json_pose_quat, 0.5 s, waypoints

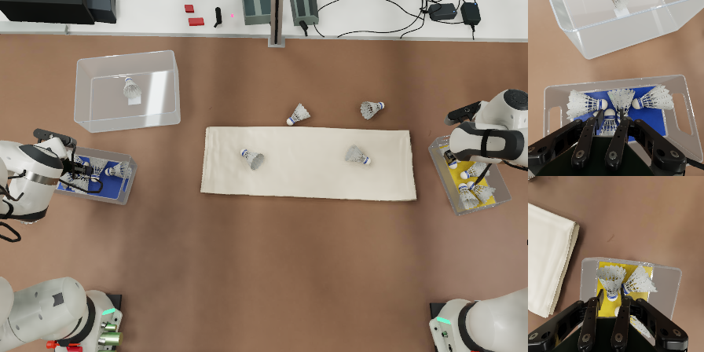R 504 -577 48, 0 0 -100, 40 -92 0, 38. L 445 614 49, 22 -20 -96, -25 -96 14, 38. Camera 11 14 1241, 33 2 -94, 2 -100 -1
{"right": {"position": [0.504, -0.577, 0.048], "rotation": [0.000, -0.979, -0.202, 0.000], "gripper": 0.038}, "left": {"position": [0.445, 0.614, 0.049], "rotation": [0.085, 0.982, -0.117, 0.122], "gripper": 0.038}}

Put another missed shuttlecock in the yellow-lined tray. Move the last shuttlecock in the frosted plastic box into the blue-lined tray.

{"right": {"position": [0.516, -0.525, 0.144], "rotation": [-0.001, -0.987, -0.164, -0.002], "gripper": 0.054}, "left": {"position": [0.457, 0.615, 0.123], "rotation": [0.083, 0.983, -0.113, 0.121]}}
